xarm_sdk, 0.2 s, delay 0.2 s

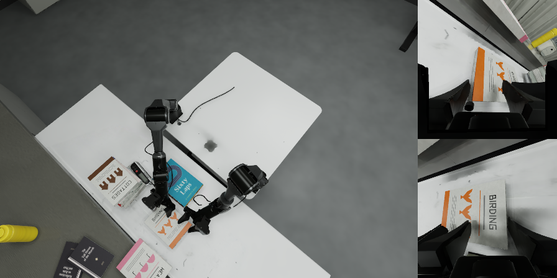R 397 52 30, 46 33 -82, 6 -94 -35, 75. L 377 182 34, 79 -34 -51, 1 -82 57, 64. Camera 338 294 1181, -29 -26 -92, -66 75 0
right.set_servo_cartesian([397.5, 51.9, 30.0, -157.2, -26.9, -7.1])
right.set_gripper_position(640)
left.set_servo_cartesian([377.1, 182.0, 34.4, 131.5, -40.2, 37.1])
left.set_gripper_position(549)

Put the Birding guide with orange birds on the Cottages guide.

right.set_servo_cartesian([398.8, 56.9, 37.5, -155.7, -27.5, -7.7])
right.set_gripper_position(636)
left.set_servo_cartesian([382.6, 178.6, 40.3, 129.9, -41.2, 37.6])
left.set_gripper_position(540)
